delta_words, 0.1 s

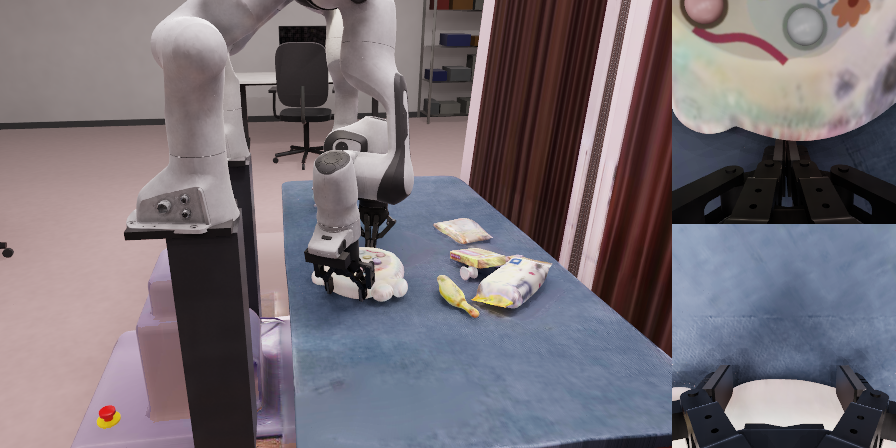R 21 584 1028, 9 98 18, -90 0 43, 70. L 90 574 1255, -5 98 -19, -97 0 26, 1. Camera 603, 0 38 93, 100 0 0

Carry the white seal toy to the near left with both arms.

R right 7 up 2 away 13 tipaway 1 open 1 L left 4 near 15 cw 1 close 1
